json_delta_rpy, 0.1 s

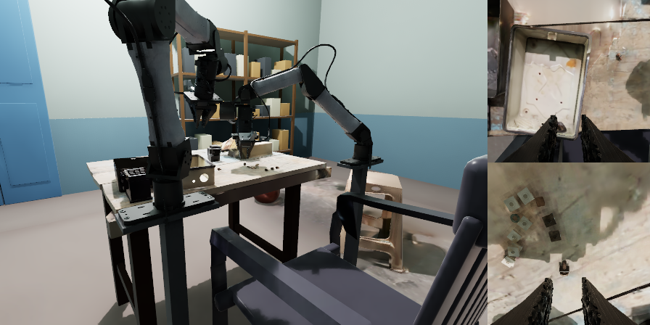R 283 -18 39, 1 1 -100, 46 89 1, 26. L 203 215 185, 36 -1 -93, -6 -100 -1, 22. Camera -519 575 245, 78 -58 -23, -59 -81 0

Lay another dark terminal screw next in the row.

{"left": {"grip": 0.22}}
